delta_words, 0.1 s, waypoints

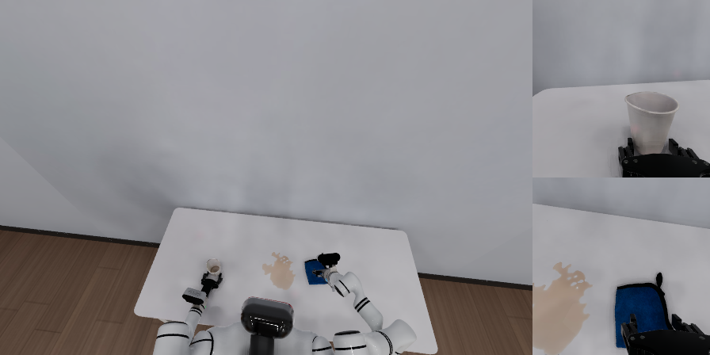R 295 1245 429, -4 88 47, 100 0 9, 59. L -248 1309 428, 22 34 91, 97 3 -24, 58. Camera 1322, 1 77 64, 100 -2 0

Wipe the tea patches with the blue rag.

R up 1 tipaway 0 L left 4 near 16 tipaway 0 open 1
